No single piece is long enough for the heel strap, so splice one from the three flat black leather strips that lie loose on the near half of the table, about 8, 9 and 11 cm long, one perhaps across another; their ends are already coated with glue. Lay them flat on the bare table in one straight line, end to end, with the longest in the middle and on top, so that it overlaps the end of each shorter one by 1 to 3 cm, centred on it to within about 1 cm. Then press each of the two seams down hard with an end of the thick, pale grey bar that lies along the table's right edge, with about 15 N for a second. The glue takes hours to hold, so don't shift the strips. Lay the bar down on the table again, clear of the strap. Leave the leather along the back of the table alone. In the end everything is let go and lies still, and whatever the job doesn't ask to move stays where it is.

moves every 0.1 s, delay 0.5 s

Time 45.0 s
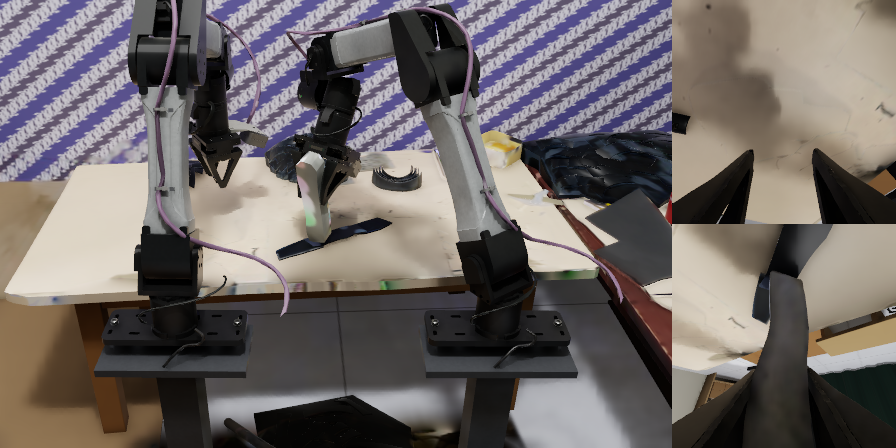C530 R492642516472585456587503450038 L447648543500600500553500415048

R522547501499498483490
R522547501499498483490
R522547501499498483490
R522547501499498483490
R522547501499498483490
R523547501499498483490
R523547501499498483490
R516535500500498487490
R510522500500499492490
R505510499500500496490
R500498498500500500490
R501490496502500502490
R503481494504500503490
R505472493507500504490
R506463491509500506490
R506469492507500505490
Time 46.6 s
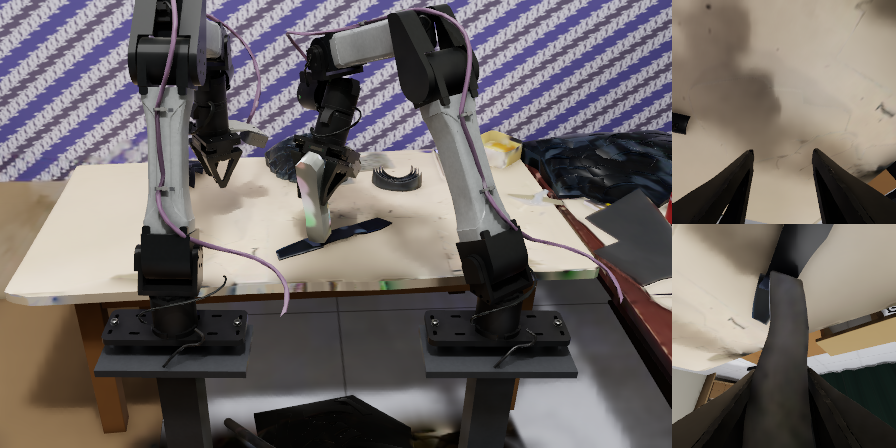C530 R492643516472585456587502450038 L447648543500600500553500415048

R505480493505500503490
R504492494
R504498494
R503497495
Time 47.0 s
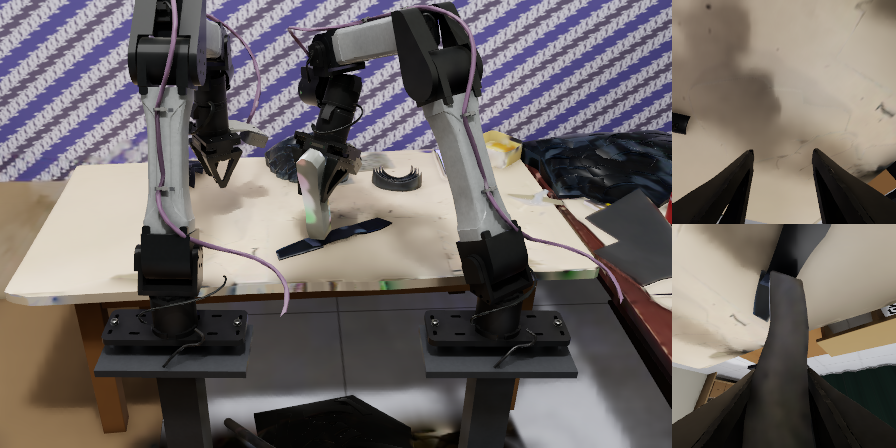C530 R493639516470586458587506450038 L447648543500600500553500415048

R503497495
R503495496
R501494498
R501495499
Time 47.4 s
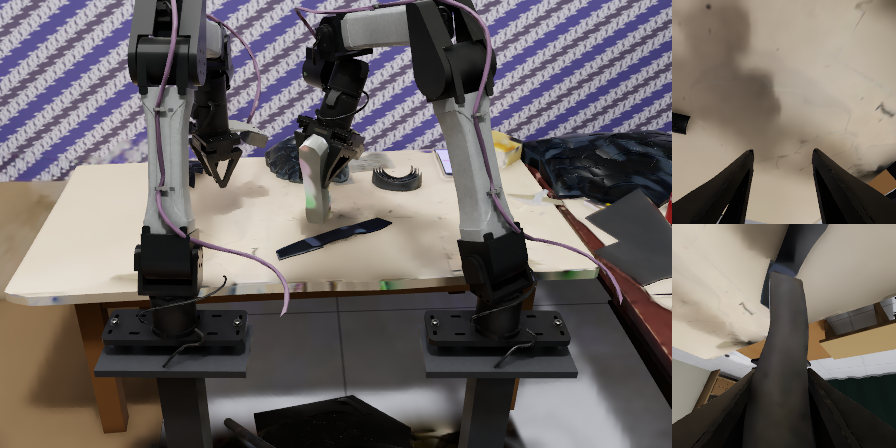C530 R493634515467587463586511451038 L447648543500600500553500415048

hold
hold
hold
hold
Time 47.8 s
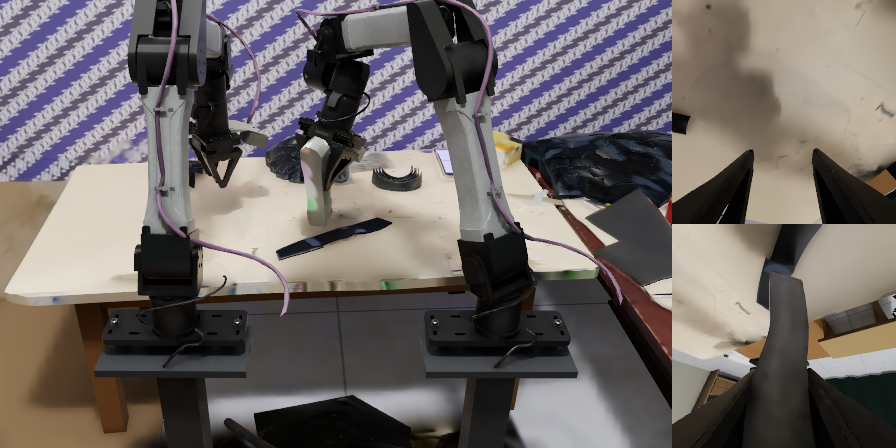C530 R494634514467587462586511451038 L447648543500600500553500415048

hold
R514502504506497496490
R528502509512493492490
R539503513518490490490
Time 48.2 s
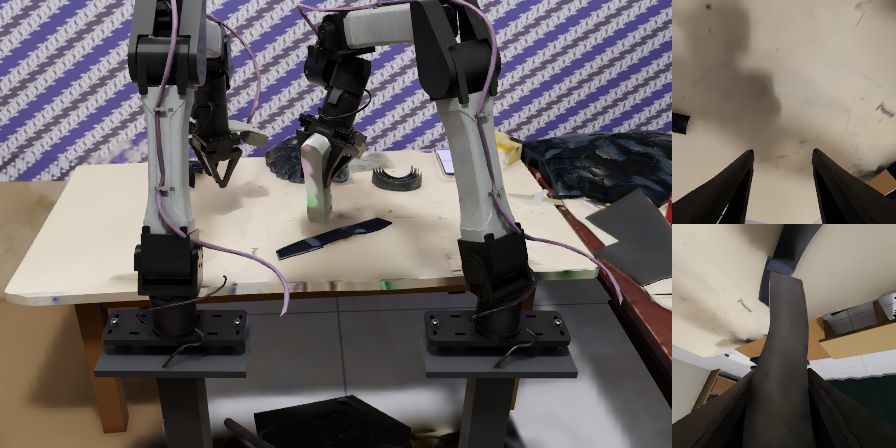C530 R494632514467587463586512451038 L447648543500600500553500415048

R544502517522488489490
R547505520524488489490
R546508522526488489490
R545511524526487490490
R543512526527487490490
R542512529528487491490
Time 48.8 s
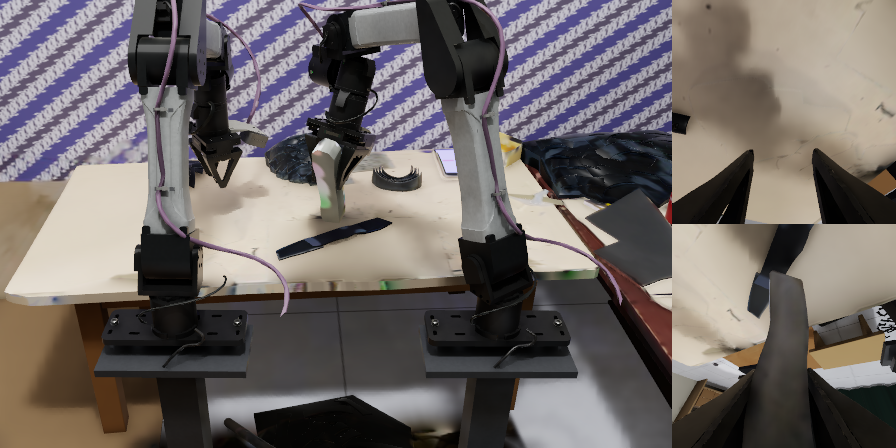C530 R501633514476592470590510458038 L447648543500600500553500415048

R540513530529487491490
R539513531530487492490
R537513533531488493490
R536514534531488494490
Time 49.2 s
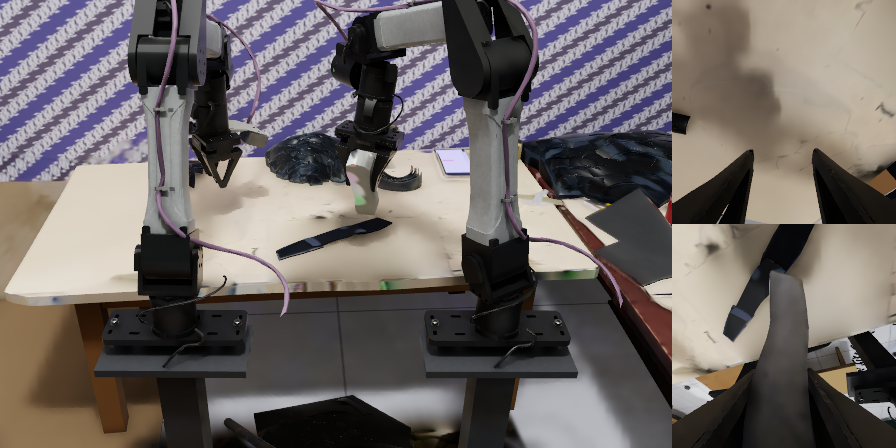C530 R515636516487598488595509470038 L447648543500600500553500415048

R534514535532488494490
R531514537533488495490
R529514538534488496490
R526514539535488497490
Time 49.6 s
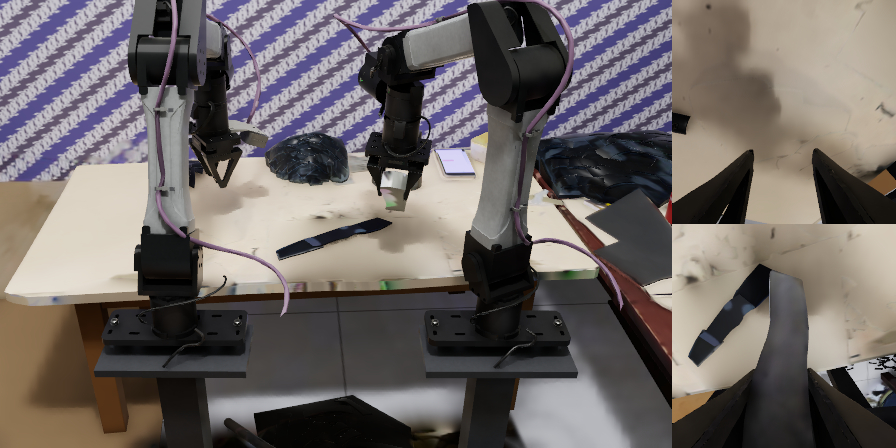C530 R528641518495599510598506483038 L447648543500600500553500415048

R522512539534488497490
R512501537529490498490
R504497537528490500490
R501499532525491501490
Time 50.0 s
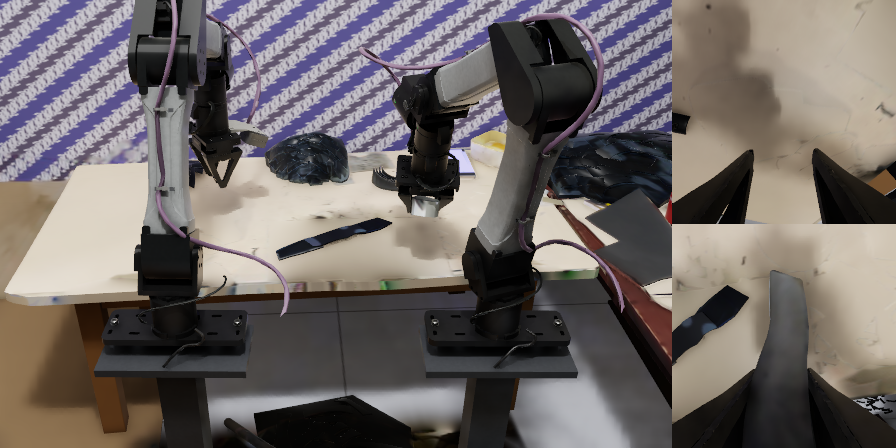C530 R540650520498595531600504494038 L447648543500600500553500415048

R501503527523492501490
R500502524521493501490
R498496522517495502490
R497496518513496502490
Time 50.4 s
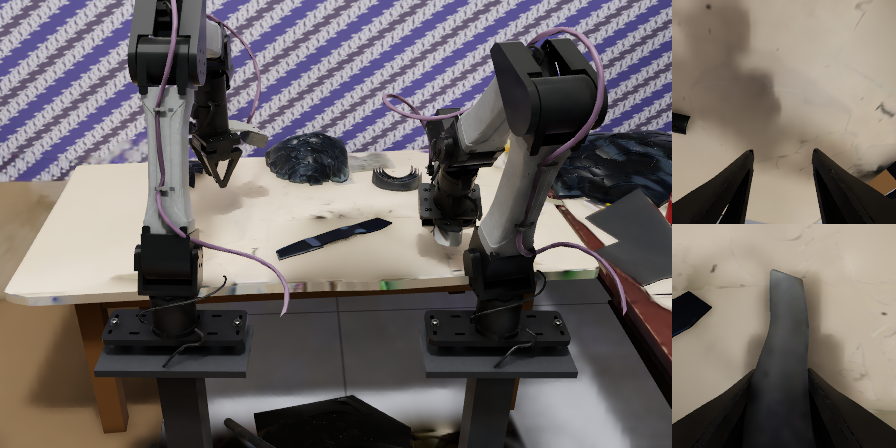C530 R549659523498586551600501503038 L447648543500600500553500415048

R497497516509497502490
R497499514508498502490
R498500512506499501490
R498502509505499501490
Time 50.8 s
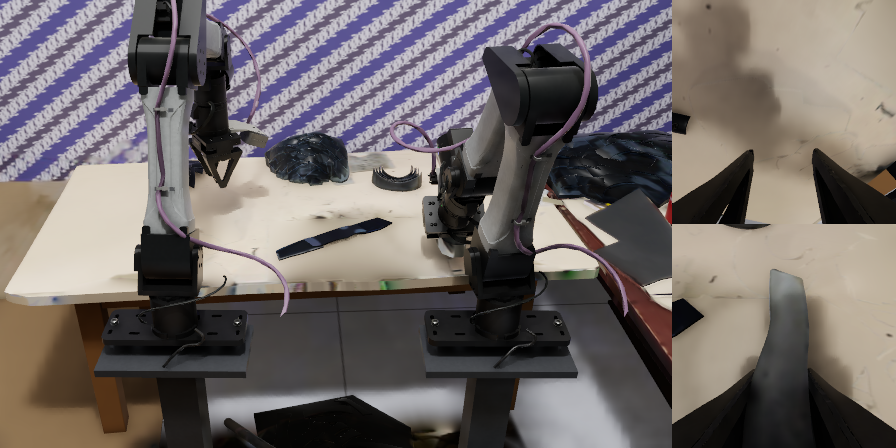C530 R550663526495577564600500509038 L447648543500600500553500415048

R499505507504499501490
R500504506503499501490
R500503504
R500503502
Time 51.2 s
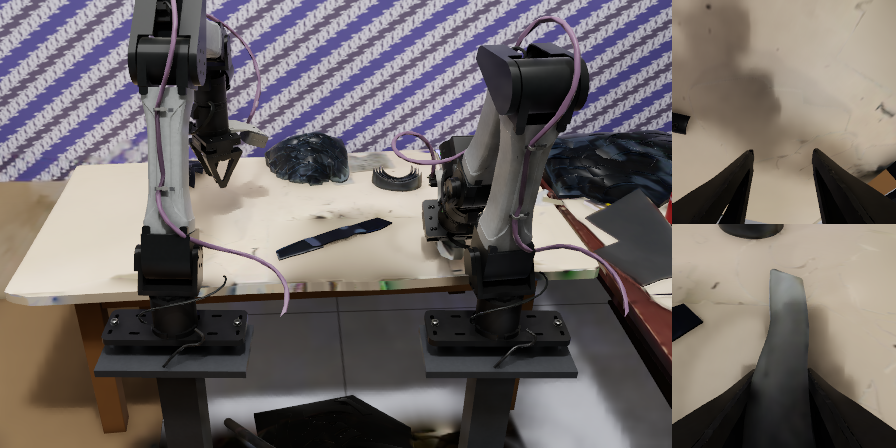C530 R550664528493573568599500511038 L447648543500600500553500415048

R500503502
R500503502
R500503502
R500504501
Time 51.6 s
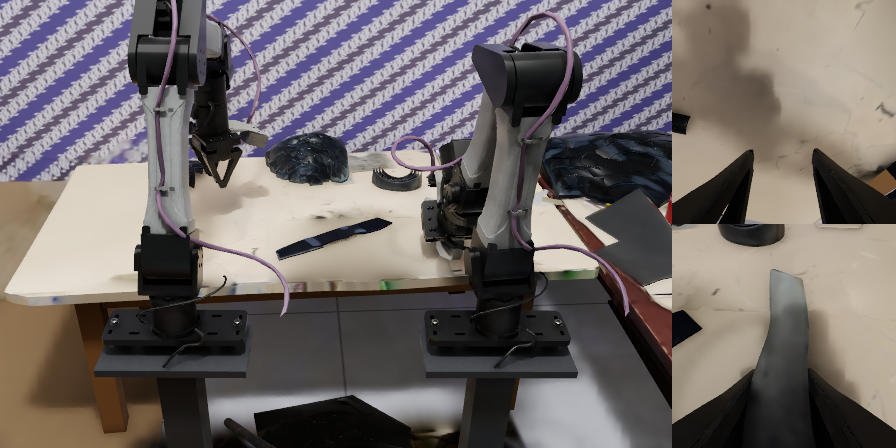C530 R549664529493571570599500511038 L447648543500600500553500415048

R500504499
R500504498
R500505497
R500505497
R500505497
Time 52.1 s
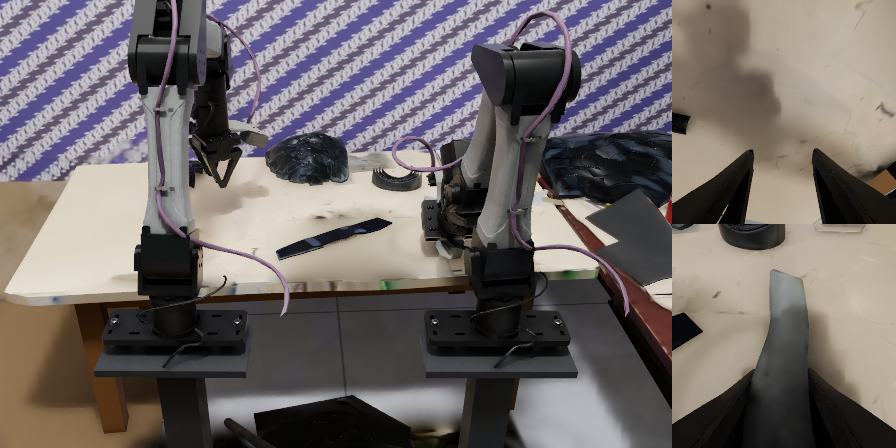C530 R549664530492570571599500511038 L447648543500600500553500415048

R500505497
R500505497498500500525
R500505497498500500525
R500505497498500500522
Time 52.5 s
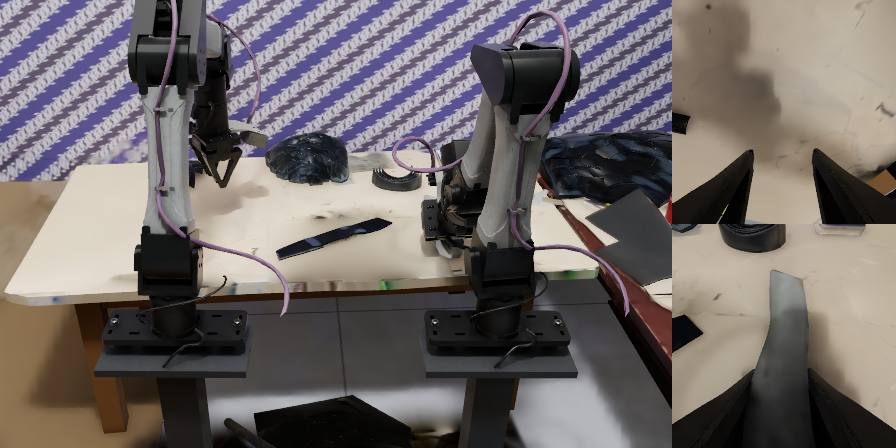C530 R549664531492569572599500512038 L447648543500600500553500415048

R500502498
R500502498
R500502498
R500488496
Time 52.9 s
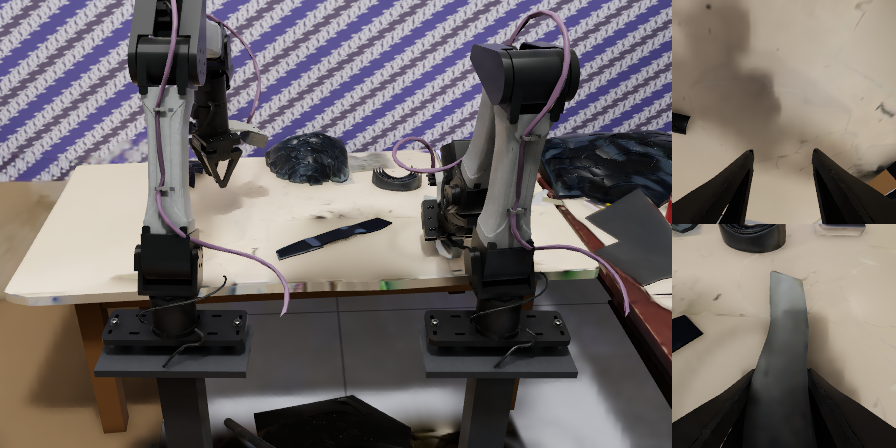C530 R549664531492569572599500512050 L447648543500600500553500415048

R500474494
R501462490
R501453492
R501453490
R502457487
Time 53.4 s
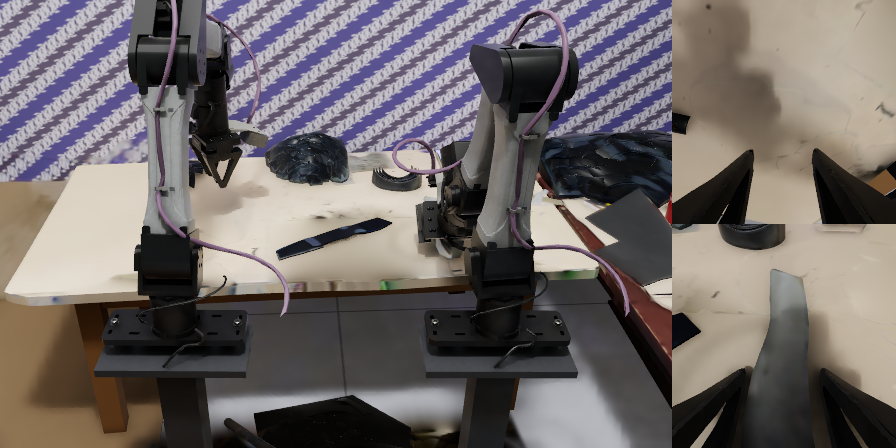C530 R549665530492570571599500512061 L447648543500600500553500415048

R502471490
R502483495
R501492499
R501490504
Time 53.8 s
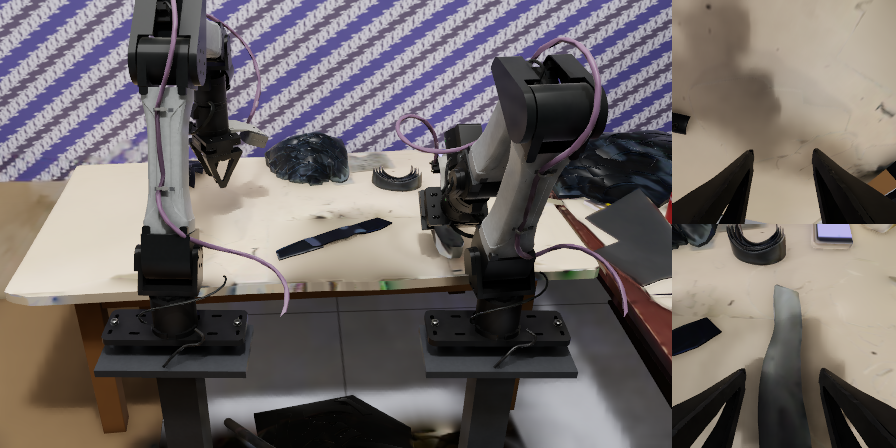C530 R550654527491569571599500512061 L447648543500600500553500415048

R500485508504501501500
R500482511506501501500
R499483511506501501500
R499486509505501501500
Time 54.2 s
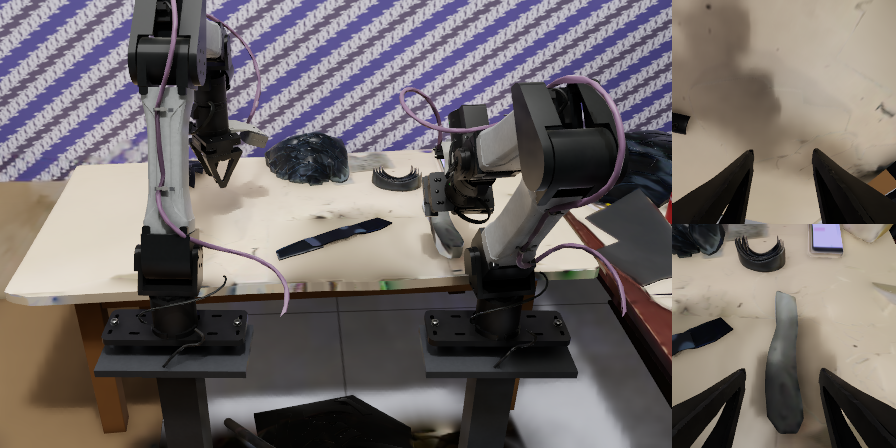C530 R550649522492572569599500512061 L447648543500600500553500415048

R500491505504501501500
R500493504503501501500
R500495503
R500497502
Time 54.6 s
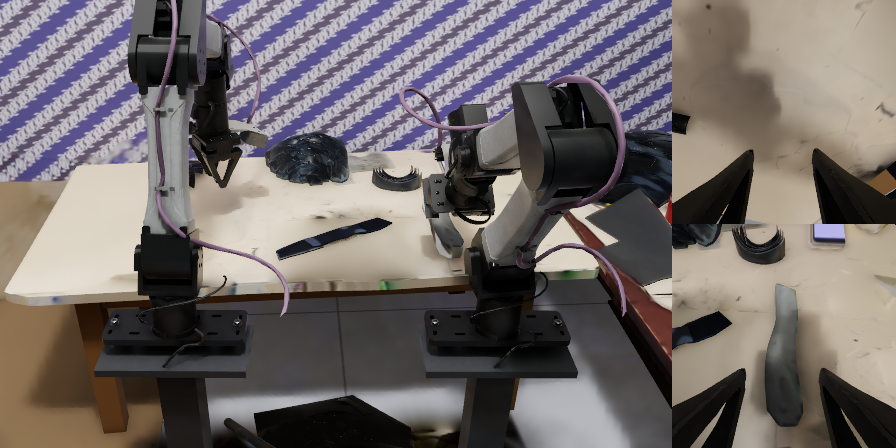C530 R550648523492573568599500512061 L447648543500600500553500415048

R500499502
hold
hold
hold
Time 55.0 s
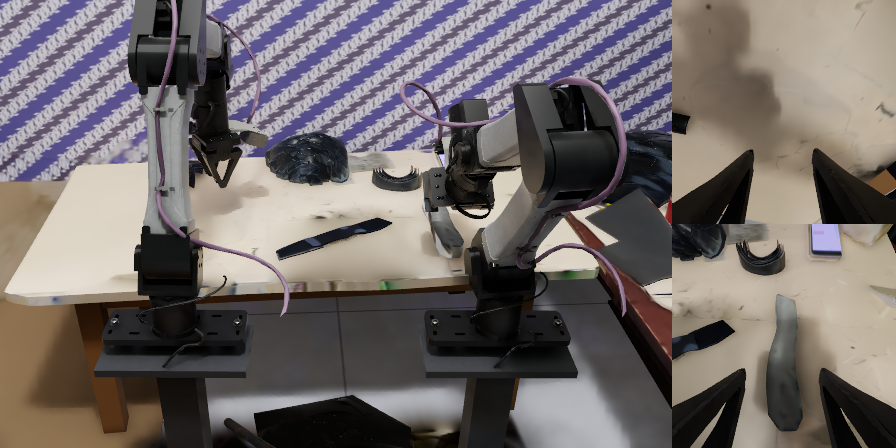C530 R550646523492572569599500512061 L447648543500600500553500415048

hold
hold
hold
hold
